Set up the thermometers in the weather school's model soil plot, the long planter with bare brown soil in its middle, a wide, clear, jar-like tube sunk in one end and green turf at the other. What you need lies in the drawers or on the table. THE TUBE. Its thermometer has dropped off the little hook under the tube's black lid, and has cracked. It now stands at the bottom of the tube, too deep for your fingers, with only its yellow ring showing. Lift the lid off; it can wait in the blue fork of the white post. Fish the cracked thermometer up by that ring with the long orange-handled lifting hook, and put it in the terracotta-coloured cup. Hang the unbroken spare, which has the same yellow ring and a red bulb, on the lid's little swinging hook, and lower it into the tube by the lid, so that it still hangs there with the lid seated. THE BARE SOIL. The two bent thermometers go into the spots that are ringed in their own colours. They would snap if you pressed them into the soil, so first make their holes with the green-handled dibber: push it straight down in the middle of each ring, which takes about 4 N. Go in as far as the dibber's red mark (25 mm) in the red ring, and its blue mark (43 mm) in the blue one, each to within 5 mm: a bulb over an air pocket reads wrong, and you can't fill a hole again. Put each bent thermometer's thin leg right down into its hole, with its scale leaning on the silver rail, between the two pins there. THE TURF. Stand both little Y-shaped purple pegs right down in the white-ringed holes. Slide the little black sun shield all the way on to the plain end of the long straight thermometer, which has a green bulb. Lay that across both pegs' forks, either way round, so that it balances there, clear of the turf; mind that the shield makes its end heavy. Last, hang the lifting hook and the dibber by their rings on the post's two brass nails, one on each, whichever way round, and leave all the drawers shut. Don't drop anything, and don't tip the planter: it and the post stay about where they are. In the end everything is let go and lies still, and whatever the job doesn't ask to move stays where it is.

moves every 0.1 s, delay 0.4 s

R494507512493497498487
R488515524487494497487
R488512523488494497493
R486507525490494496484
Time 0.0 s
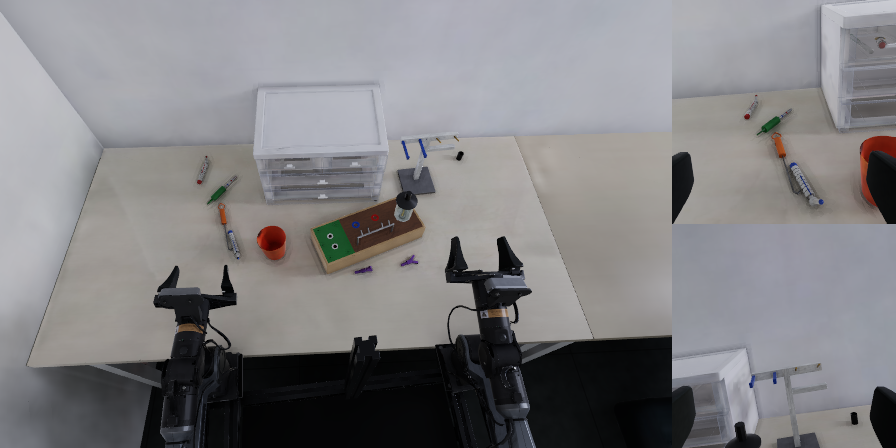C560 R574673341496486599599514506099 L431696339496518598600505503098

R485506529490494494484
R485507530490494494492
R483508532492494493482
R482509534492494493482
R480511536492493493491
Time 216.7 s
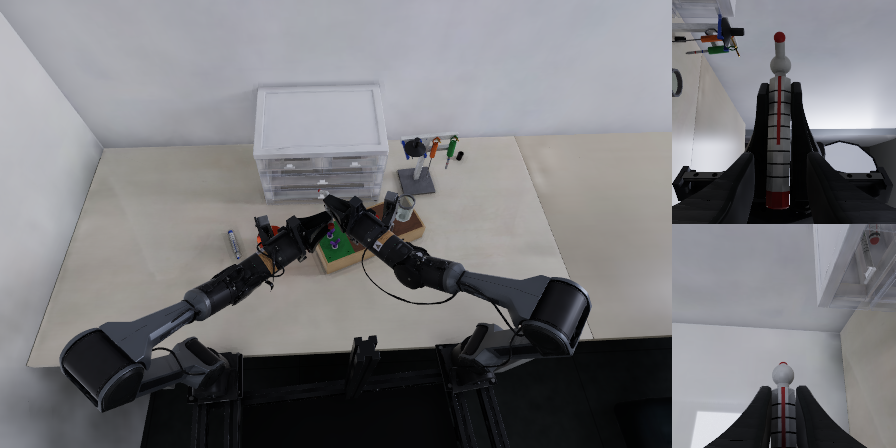C560 R500669365424505565510599503012 L497666355578495562493400500029

R509501492 L489501494
R518502483500500499500 L479502487
R522508487501501491500 L469503490502495504500
R522513496501502483500 L466504497504490508500
R519518505501502478500 L465506509505485513500
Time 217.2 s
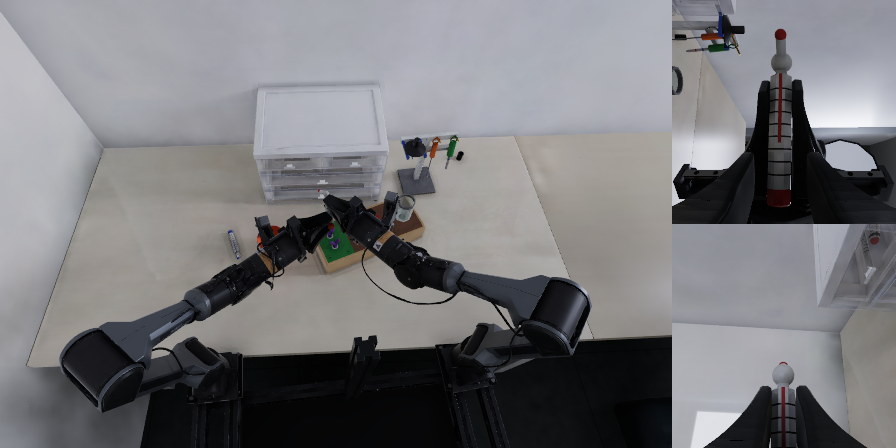C560 R500669365424505565510599503012 L497666355578495562493400500029

R519521510500502476500 L465509517506483517500
R518519512500501476500 L465514520504483520500
R516516513501500476500 L466517521503483521500
R515515512501499476500 L469521520500485522500
R515516512500498475500 L470525518498486523500
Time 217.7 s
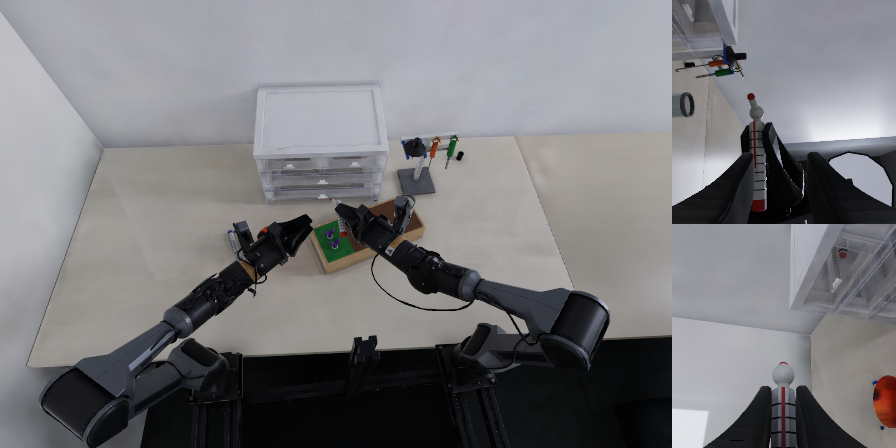C560 R507674363426518565527596503012 L486665353572496569501400494029

R515518513499497475500 L472528517495488523500
R515520514497497476500 L472530516494489523500
R515522513496497476500 L473531516492491523500
R515521513496495476500 L474534515490492524500
R516521513496494476500 L474535515488493524500
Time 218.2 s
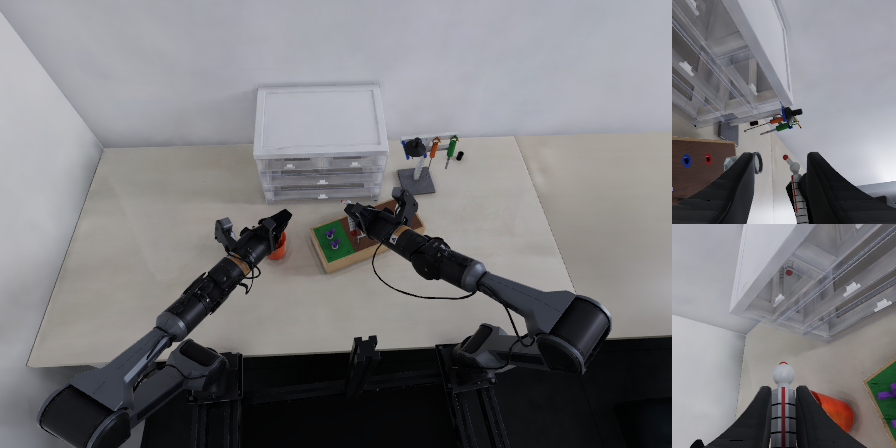C560 R512680368435541564557582505012 L474673361555514582530405496029

R516521512495494476500 L474535514487494524500
R516521512493493477500 L474534513486495523500
R516521512492493477500 L474534513485496523500
R516520512492491477500 L474533512483497522505
R516520511492491478500 L475533511481498521505
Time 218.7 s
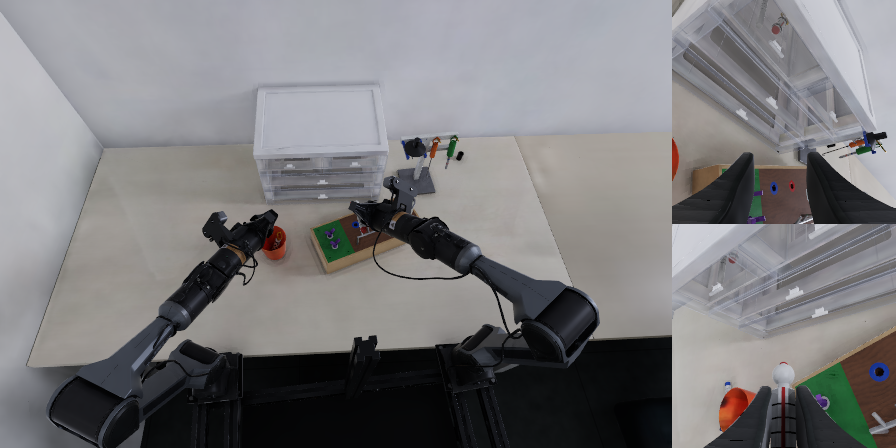C560 R516688374448563558580560507012 L465685368537539584556418513029

R517520511491490479500 L475534510480499519500
R517520511490490479500 L475534509479500518500
R517520510489489480500 L475534509478501516500
R517520510489488481500 L476533508477501515500
R518520510488488482500 L476533508476502513500
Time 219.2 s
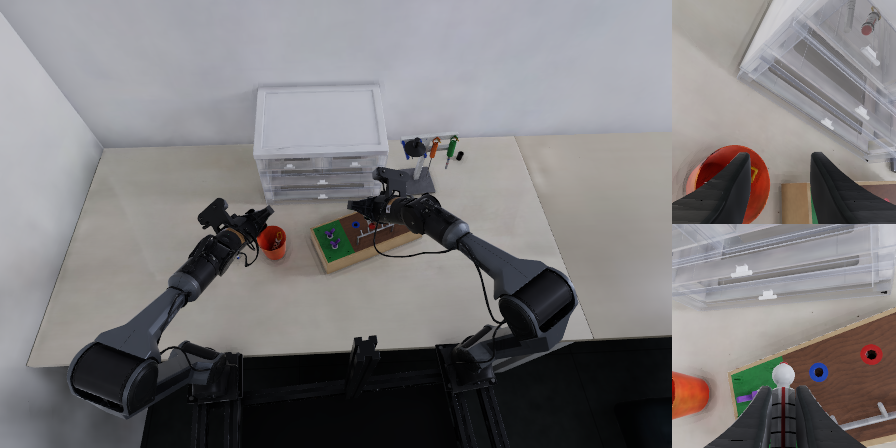C560 R520696379464581546593534512012 L456698375518564575575442531033

R518519510487487482500 L476533508475502512500
R518519509487487483500 L475534508474503509500
R518519509486487484500 L475534507474504507500
R515518506489490488500 L476532506475505504500
R512516504492493491500 L480528504477505502500
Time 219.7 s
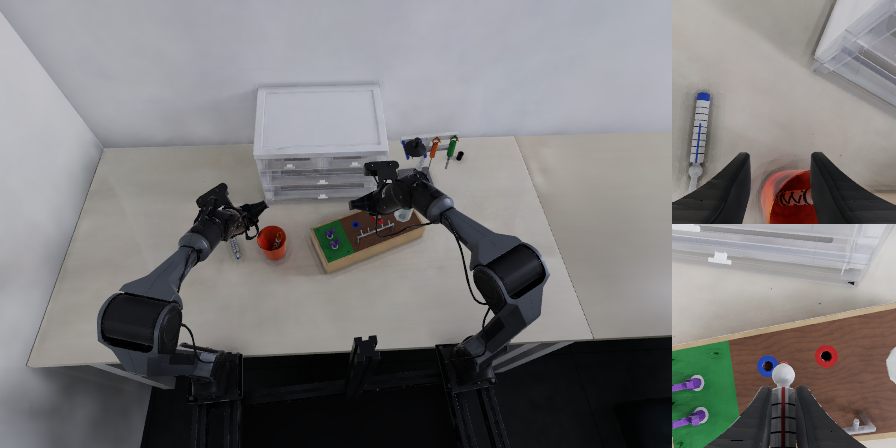C560 R524704385481594529596512524012 L446712381504585552585470543033

R509512502495496494500 L484523502481505501500
R506509501497498497500 L488519500484504500500
R505507500 L491515498487503499500
R505505500 L493512497489503498500
R504505500 L495510496490502498500
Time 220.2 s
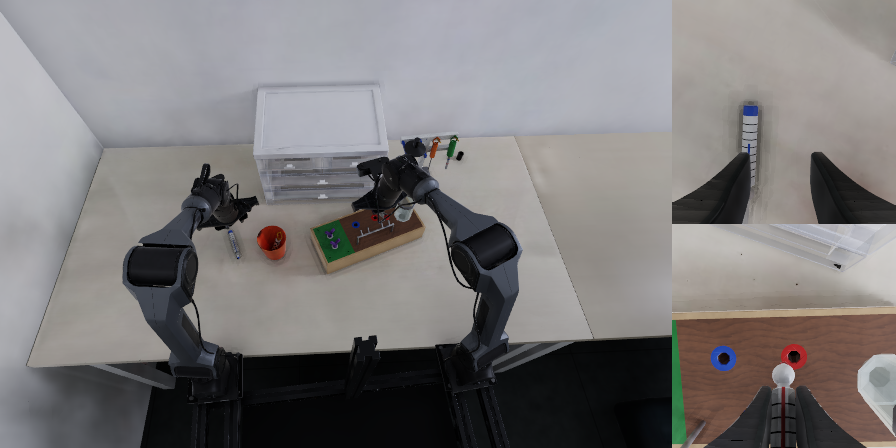C560 R528712388495599513593500537012 L436725387499597523588490546033

R504506500 L497508496491502498500
R503506500 L497507496492502498500
R503506500 L497507495492502498500
R503506500 L497507496493502498500
R503505499 L499505495493502498500
